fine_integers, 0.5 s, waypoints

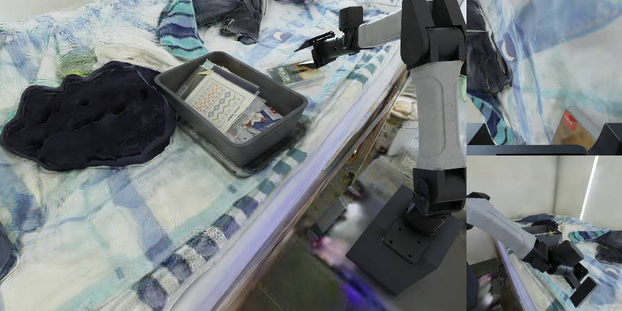R 548 -272 83, 81 -12 -58, -57 9 -82, 43. Camera 63 497 612, 47 -45 -76, -69 -73 0
54827,-27168,8285,-15343,17891,-9262,4284

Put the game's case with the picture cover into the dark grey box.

45546,-26797,6905,-15445,18419,-8879,4374
